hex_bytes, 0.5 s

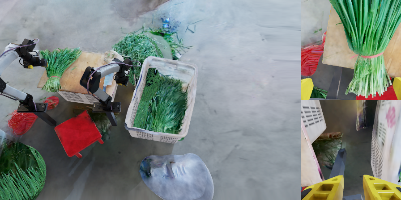R -206 1254 776, -2 100 -1, 96 2 -26, 22. L -819 1150 865, 0 98 17, 100 -2 9, 93. Camera 1333, 0 89 46, 100 0 0

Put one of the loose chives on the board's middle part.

741E9A9857FE821945C4C8755B95BA7F48C185F000
